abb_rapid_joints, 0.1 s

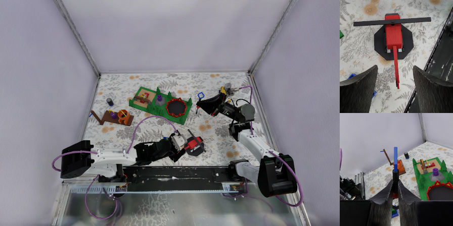R joints 8 65 30 55 -54 38, 271 -117 308, 42 88 21, 87 -34 -35, 9. L joints -75 71 30 15 -11 -8, 118 -31 117, 42 -79 -45, -88 -47 1, 58. Camera -170 14 965, 51 2 -86, 0 -100 -2
T_ROB_R: MoveAbsJ [7.9,65.1,29.5,55.5,-54.3,38.2], vmax, fine, tool0;
T_ROB_R: g_MoveTo 8.7;
T_ROB_L: MoveAbsJ [-75.4,71.5,29.9,14.5,-11.2,-7.8], vmax, fine, tool0;
T_ROB_L: g_MoveTo 58.1;

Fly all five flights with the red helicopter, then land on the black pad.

T_ROB_R: MoveAbsJ [9.0,65.3,31.7,56.4,-52.2,37.9], vmax, fine, tool0;
T_ROB_R: g_MoveTo 0.0;
T_ROB_L: MoveAbsJ [-76.8,75.9,30.2,18.0,-16.1,-10.1], vmax, fine, tool0;
T_ROB_L: g_MoveTo 59.2;
